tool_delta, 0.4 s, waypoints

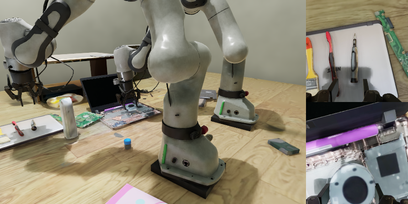R -136 405 1101, 13 99 7, 90 -14 41, 70. L -562 280 826, -16 95 26, 83 0 55, 42. Camera 437, 0 32 95, 100 0 0

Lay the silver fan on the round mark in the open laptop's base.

R502486515502499500460 L500500500500500500499
